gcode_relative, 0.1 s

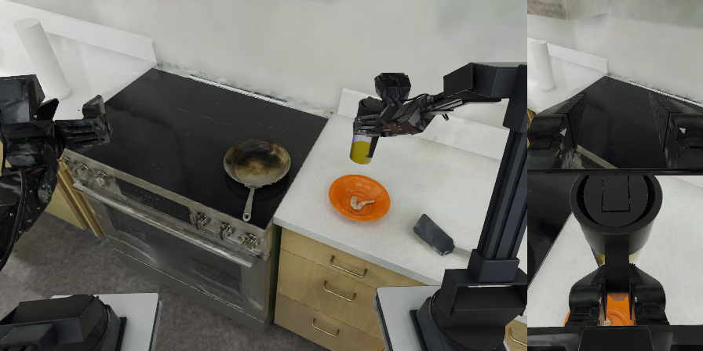R 519 -297 188, 68 -2 -73, -2 -100 0, 18. L 300 315 450, 100 6 -4, 7 -100 5, 66. Camera -199 24 795, 68 -3 -73, -3 -100 1

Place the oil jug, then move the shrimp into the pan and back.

T1 G91 G1 X10.5 Y-35.5 Z0.7 A-0.1 B-0.4 C-6.7 S0.0
